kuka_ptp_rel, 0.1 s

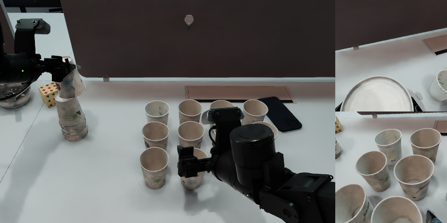R joints 38 80 43 16 11 17, 359 -55 145, 81 43 -41, 36 -90 -23, 86. L joints 5 102 90 -15 30 7, 534 259 236, 79 -44 -43, -41 -90 16, 55. Camera -34 11 583, 76 0 -65, 0 -100 0

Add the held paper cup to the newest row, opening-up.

R: PTP_REL {A1 0.21, A2 -0.57, A3 2.11, A4 -2.51, A5 0.07, A6 7.98}
R: GRIP(86.6)
L: PTP_REL {A1 -2.91, A2 -2.10, A3 -3.32, A4 2.03, A5 -2.58, A6 -9.38}
L: GRIP(49.0)
